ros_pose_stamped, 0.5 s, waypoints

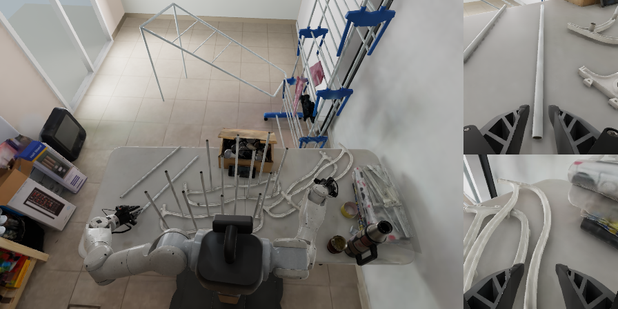R 518 -553 75, 62 -56 -55, -67 -74 0, 36. L 307 527 48, 67 -46 -59, -56 -83 0, 21. Camera -193 -2 1379, 56 2 -83, 6 -100 1
right_pose: {position: {x: 0.5176, y: -0.5529, z: 0.0754}, orientation: {x: 0.822, y: -0.315, z: 0.443, w: 0.171}}
right_gripper: {position: 0.0359}
left_pose: {position: {x: 0.3073, y: 0.5275, z: 0.0478}, orientation: {x: 0.852, y: -0.261, z: 0.434, w: 0.135}}
left_gripper: {position: 0.0211}

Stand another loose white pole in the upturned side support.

right_pose: {position: {x: 0.5176, y: -0.5529, z: 0.0752}, orientation: {x: 0.821, y: -0.316, z: 0.443, w: 0.172}}
left_pose: {position: {x: 0.3156, y: 0.5237, z: 0.0089}, orientation: {x: 0.850, y: -0.265, z: 0.434, w: 0.137}}
left_gripper: {position: 0.0217}
